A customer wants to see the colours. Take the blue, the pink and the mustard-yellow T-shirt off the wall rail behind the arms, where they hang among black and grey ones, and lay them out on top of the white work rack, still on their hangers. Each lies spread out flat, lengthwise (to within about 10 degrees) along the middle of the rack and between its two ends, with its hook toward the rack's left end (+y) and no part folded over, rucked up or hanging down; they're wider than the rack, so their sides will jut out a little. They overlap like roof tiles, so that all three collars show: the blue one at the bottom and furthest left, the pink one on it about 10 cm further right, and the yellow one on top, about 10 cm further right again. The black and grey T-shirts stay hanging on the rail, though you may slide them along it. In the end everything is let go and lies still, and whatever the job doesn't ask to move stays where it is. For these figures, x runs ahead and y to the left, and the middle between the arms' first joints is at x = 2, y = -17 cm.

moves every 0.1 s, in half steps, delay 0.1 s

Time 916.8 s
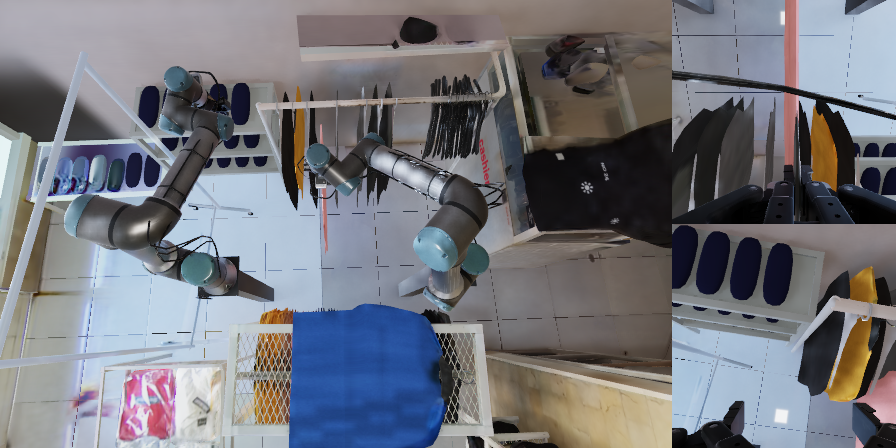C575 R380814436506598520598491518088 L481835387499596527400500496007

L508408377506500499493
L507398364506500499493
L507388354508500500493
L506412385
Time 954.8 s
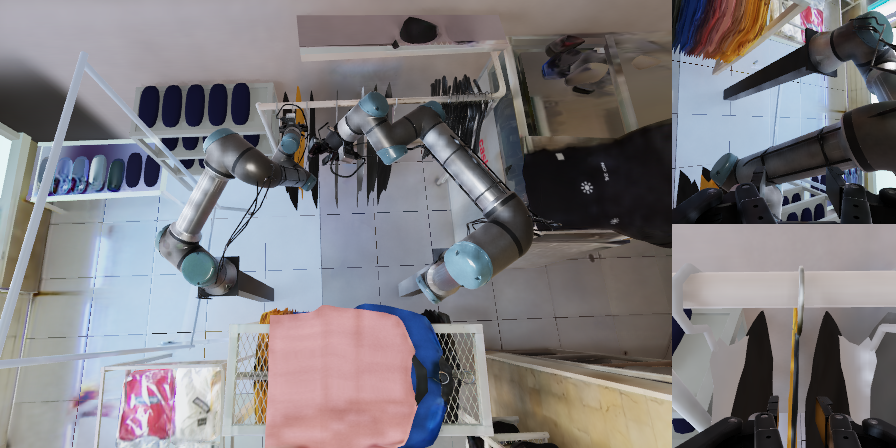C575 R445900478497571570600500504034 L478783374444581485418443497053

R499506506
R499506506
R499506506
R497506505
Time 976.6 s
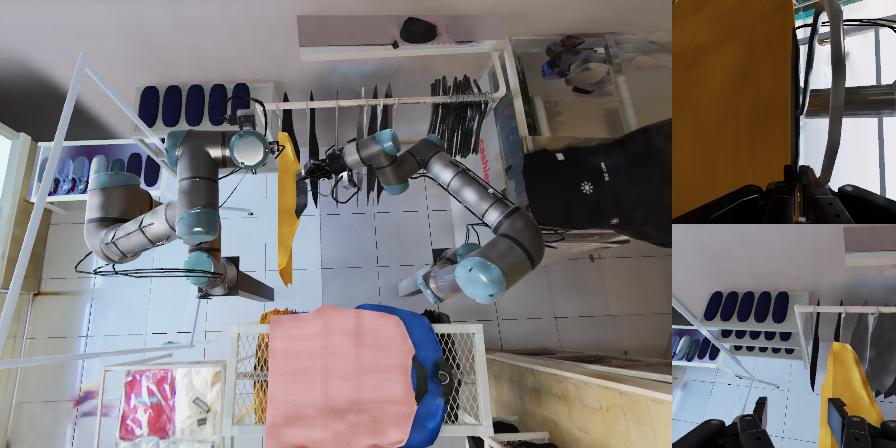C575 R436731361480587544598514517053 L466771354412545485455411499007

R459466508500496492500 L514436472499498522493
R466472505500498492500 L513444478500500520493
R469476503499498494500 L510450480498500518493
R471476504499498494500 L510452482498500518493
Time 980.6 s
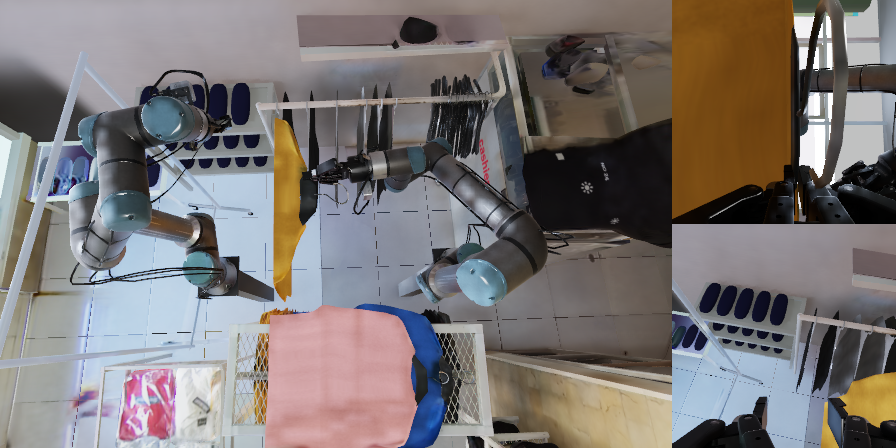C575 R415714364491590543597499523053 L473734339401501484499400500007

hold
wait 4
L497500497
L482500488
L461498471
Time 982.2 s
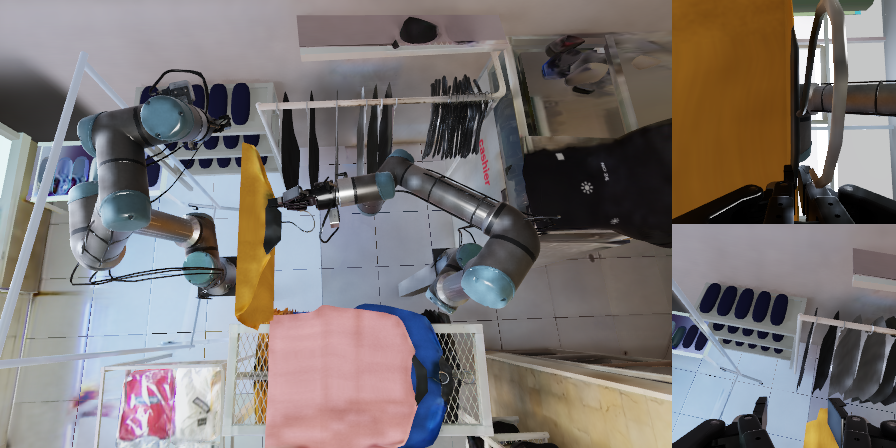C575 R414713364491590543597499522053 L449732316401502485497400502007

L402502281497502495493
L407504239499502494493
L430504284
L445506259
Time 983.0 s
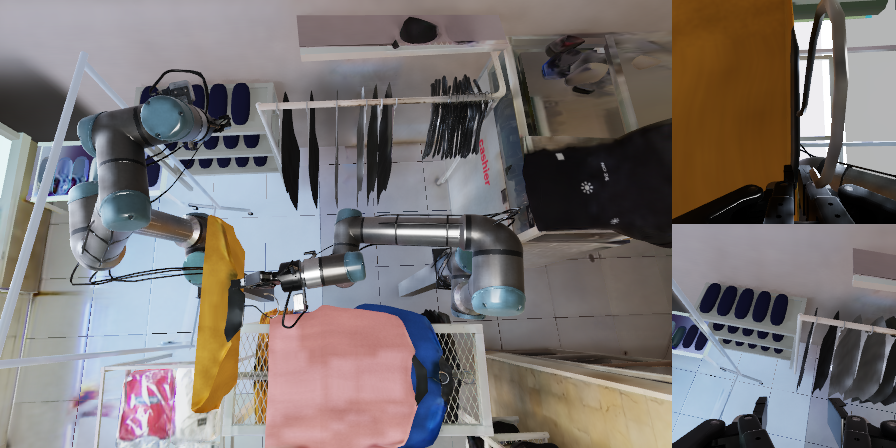C575 R414713364491590543597499522053 L431733263401506486493400503007

L532510235
L531508288
L544508293503500497493
L554508307
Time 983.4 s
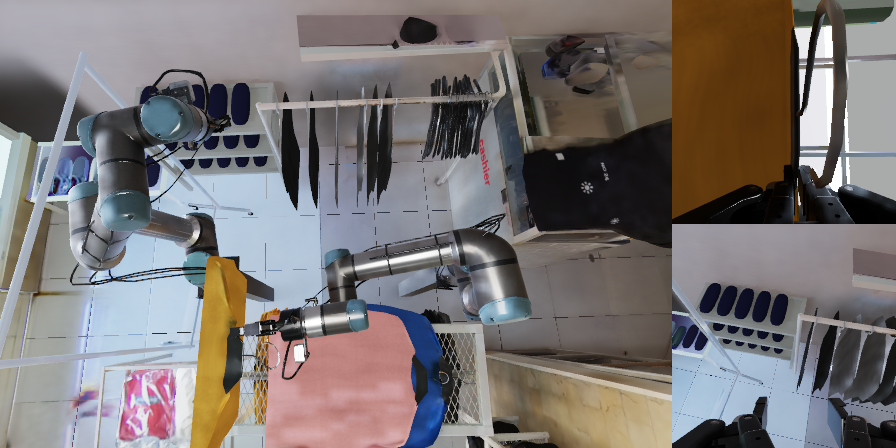C575 R414713364491590543597499522053 L432734237401507487492400502007

L560508316505500497493
L561506339
L551504378
L536504420
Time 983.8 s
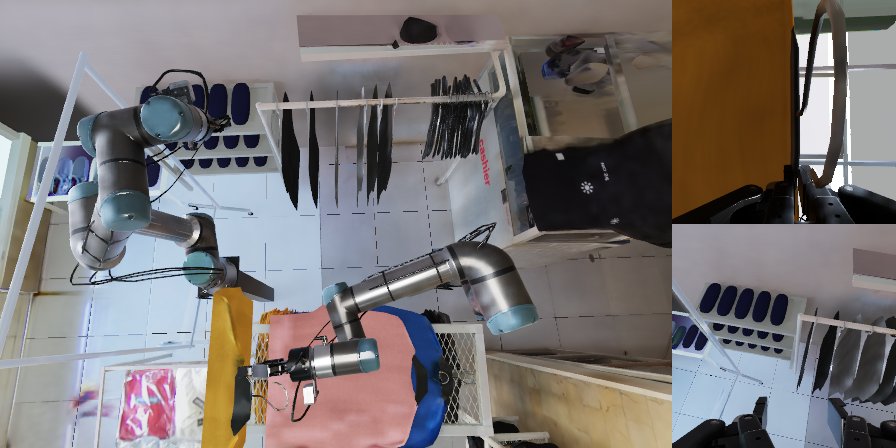C575 R414713364491590543597499522053 L439735213401509487491400501007

L522502454
L511502476
L504500489
L501500494
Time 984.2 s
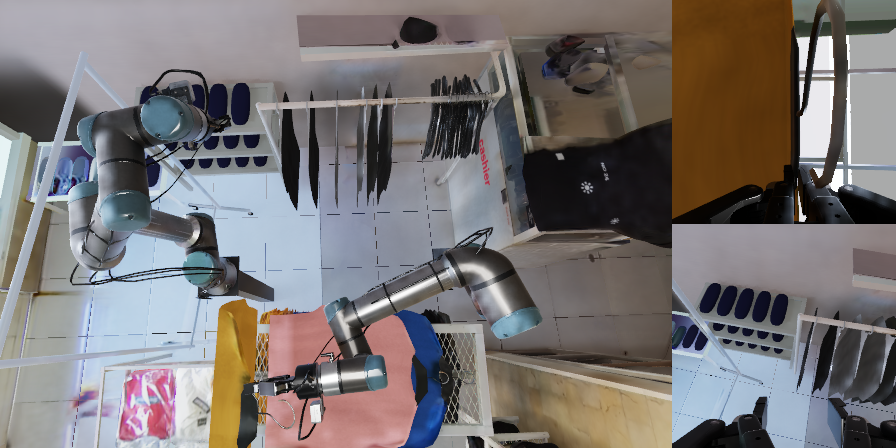C575 R414713364491590543597499522053 L442735205401509487491400500007

hold
hold
hold
hold
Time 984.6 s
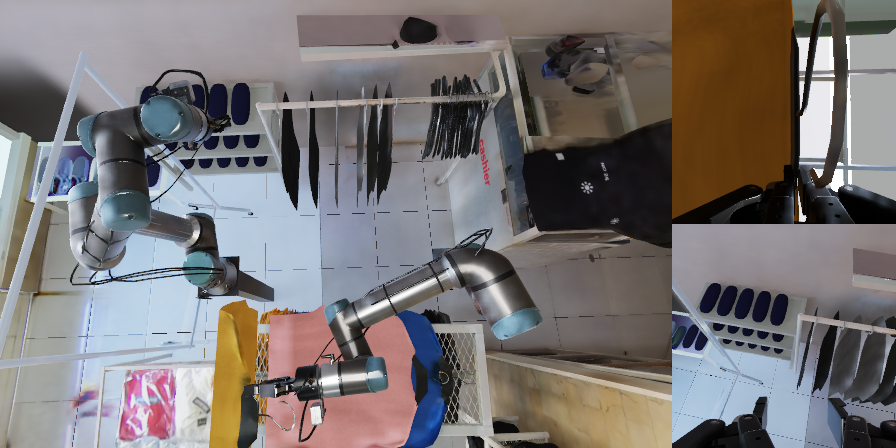C575 R414713364491590543597499522053 L442735204401509487491400500007

hold
L489504502
L477506501
L467510501
L459512501
L455512501
L453512500
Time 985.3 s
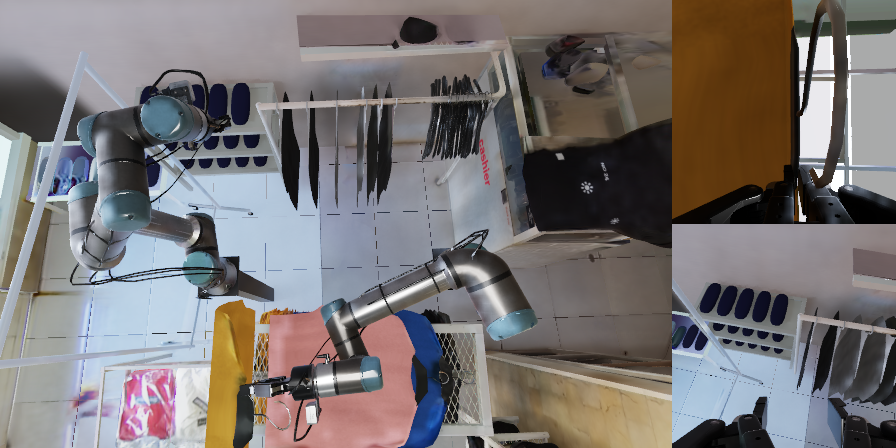C575 R414713364491590543597499522053 L439736205401509487491400500007

L453512500
L455512501
L455514501500502498493
L455516501499502496493
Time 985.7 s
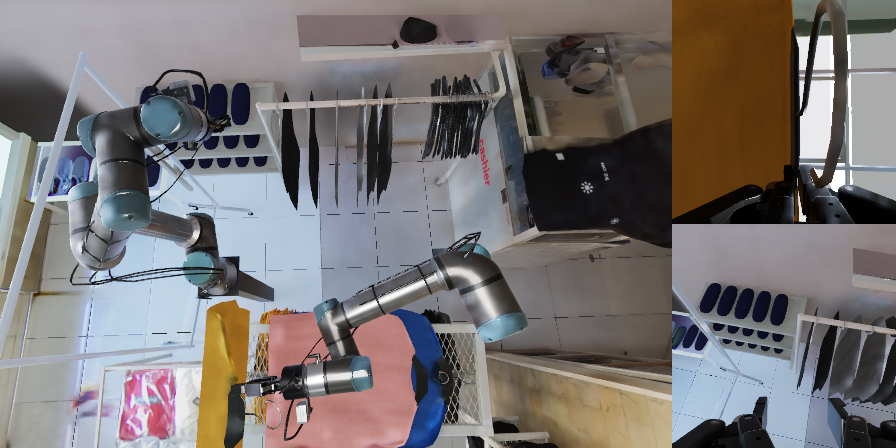C575 R414713364491590543597499522053 L434738205401509487491400500007

L455518501
L455520501499500494493
L455522501499500494493
L455522501500500492493
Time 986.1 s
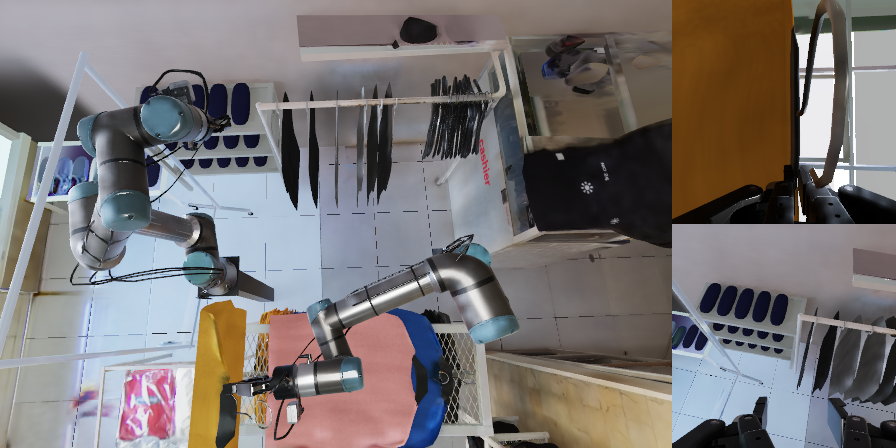C575 R414713364491590543597499522053 L428740205401511488489401500007

L457520501500500492493
L478522499501500488493
L498524500499500485493
L518526500500500482493
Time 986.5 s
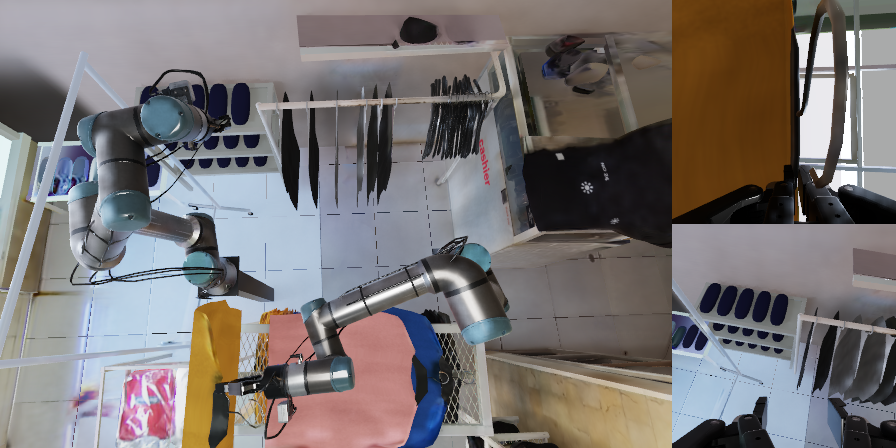C575 R414713364491590543597499522053 L423743205402515488485401500007

L531526500498500479493
L539526500499500477493
L535522499500500482493
L535524499499500484493
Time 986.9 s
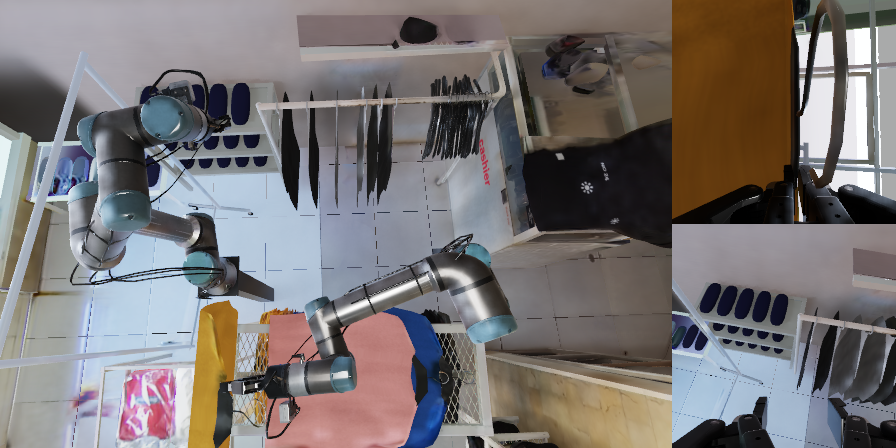C575 R414713364491590543597499522053 L426746205403523488477403500007

L537524500501500488493
L539528500500500490493
L539530500500500490493
L541532501500500490493
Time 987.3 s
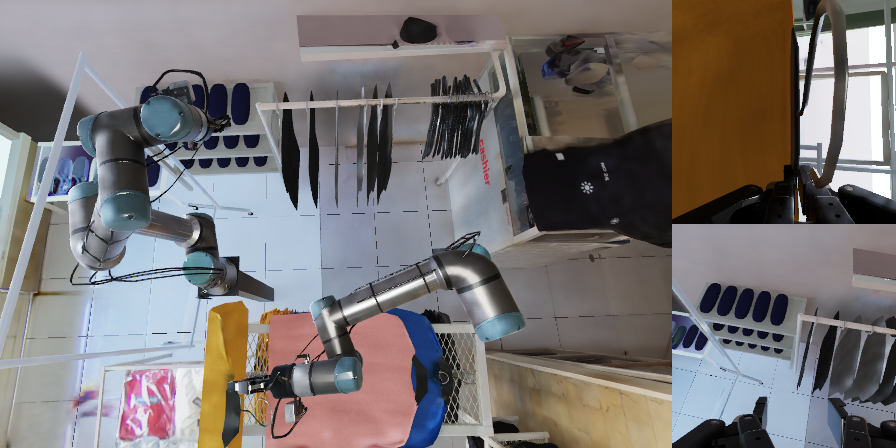C575 R414713364491590543597499522053 L430749205405528488472404500007

L541532501500500490493
L541532501500500490493
L539530500500500490493
L539530500500500492493
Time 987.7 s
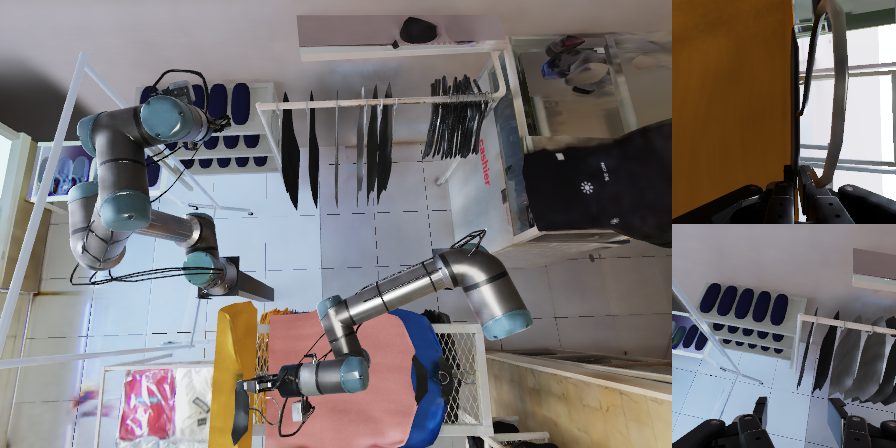C575 R414713364491590543597499522053 L435753205406532488468405499007

L539532500500500492493
L539532500500500492493
L539532500499500494493
L539534500499500494493
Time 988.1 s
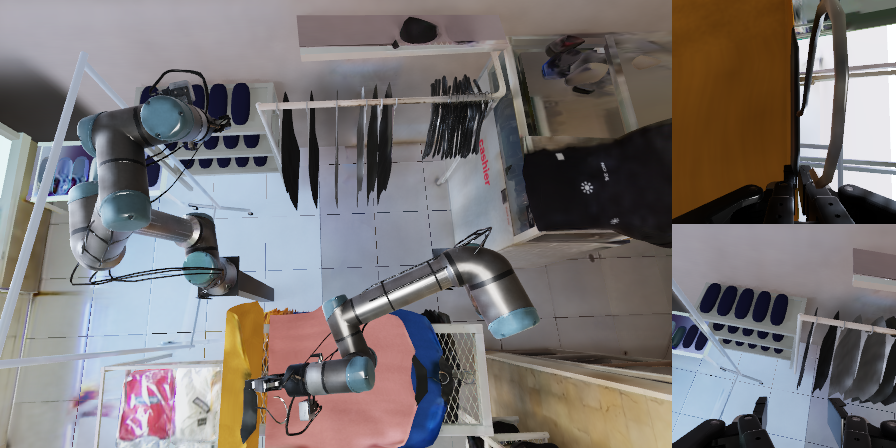C575 R414713364491590543597499522053 L439756205407536488464407499007

L539534500499500494493
L539532500499500494493
L536530502499500494493
L536532502499500494493
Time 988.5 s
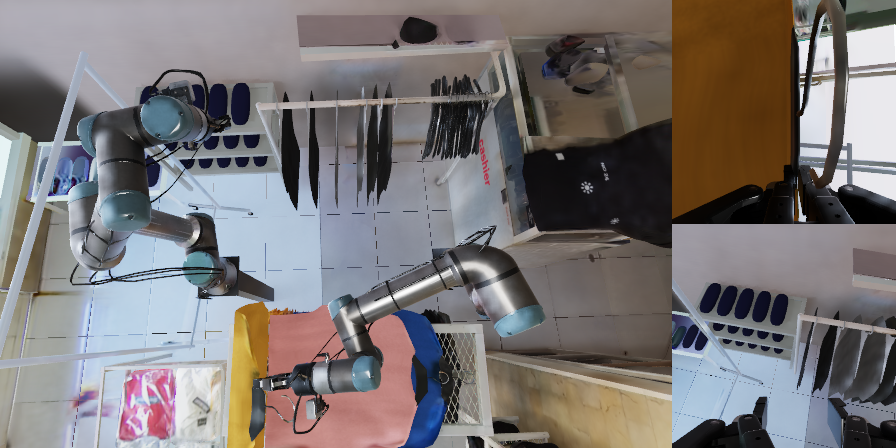C575 R414713364491590543597499522053 L443761205408538487462408499007

L536532502499500494493
L537534500499502494493
L539534500499502494493
L539534500499502494493
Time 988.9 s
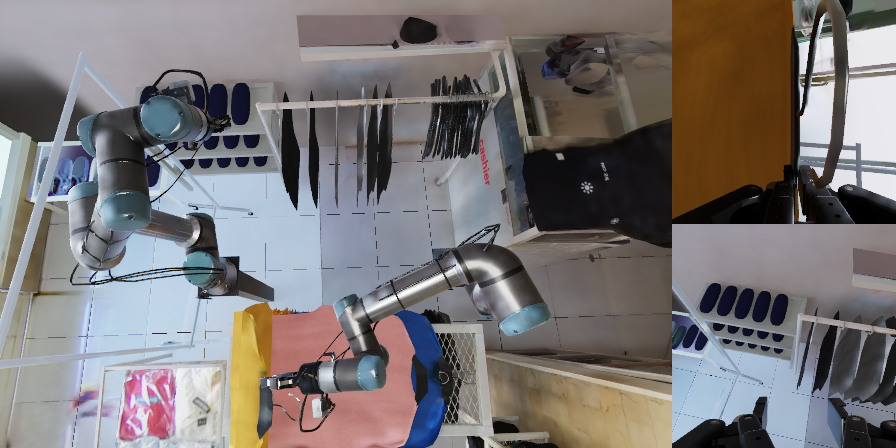C575 R414713364491590543597499522053 L448765205409541487459409499007

L539534500499500494493
L539534500499500494493
L537532500
L537532500499500494493
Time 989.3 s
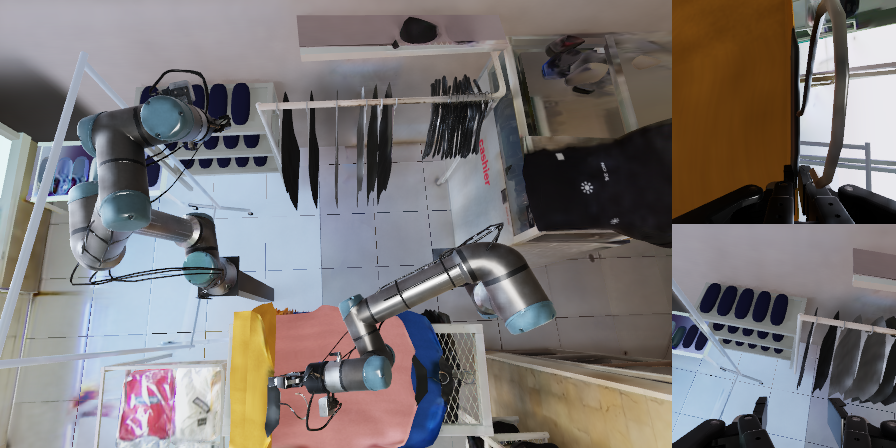C575 R414713364491590543597499522053 L452769205411543488457410500007

L537532500
L537532500499500494493
L536532502
L536532502499500494493
